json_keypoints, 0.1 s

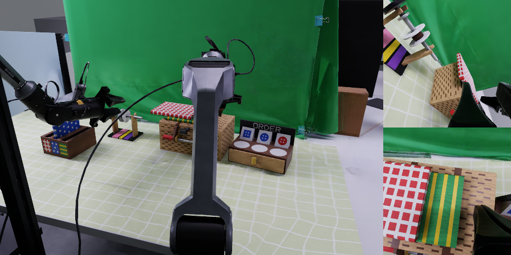R 548 -180 144, 53 4 -85, 7 -100 -1, 0. L 428 124 170, 92 -36 -16, -3 -46 89, 38. Camera -370 -413 490, 87 31 -39, 34 -94 0
{"right": {"points": [483.9, -185.7, 245.2, 546.8, -170.4, 143.6, 548.2, -190.4, 143.5]}, "left": {"points": [317.7, 167.3, 189.0, 427.2, 110.8, 196.1, 429.0, 137.4, 144.7]}}

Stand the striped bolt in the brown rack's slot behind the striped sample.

{"left": {"points": [340.7, 140.2, 167.5, 449.4, 84.5, 186.5, 451.4, 100.3, 129.8]}}
